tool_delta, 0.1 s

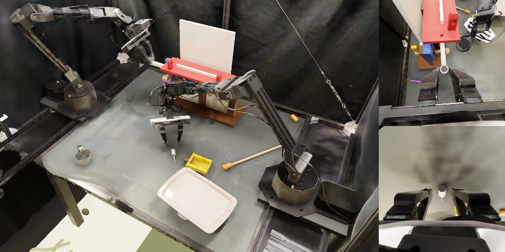R -63 830 792, 7 86 -50, 99 2 17, 32. L -160 638 1104, 62 71 -33, -48 1 -88, 19. Camera 855, 0 68 74, 100 0 0

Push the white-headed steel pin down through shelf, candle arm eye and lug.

R499501513498498500501 L500500500500500500481
